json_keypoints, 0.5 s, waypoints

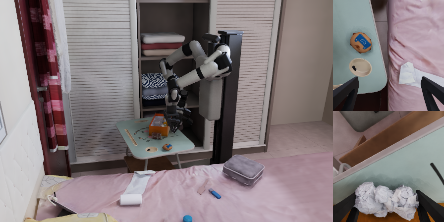R 210 -70 19, 19 -9 -98, 50 86 1, 67. L 356 238 183, 1 0 -100, 14 99 0, 79. Camera 927 1695 851, -33 -88 -34, -94 35 0
{"right": {"points": [188.2, -58.9, 135.9, 188.5, -107.8, 18.0, 232.5, -32.7, 19.1]}, "left": {"points": [355.5, 237.7, 303.1, 363.5, 286.8, 183.1, 349.1, 188.6, 183.0]}}

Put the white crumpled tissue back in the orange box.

{"right": {"points": [187.5, -59.6, 163.1, 189.0, -106.7, 45.2, 230.8, -35.2, 46.3]}, "left": {"points": [355.5, 237.7, 303.3, 363.6, 287.2, 183.4, 349.3, 188.3, 183.3]}}
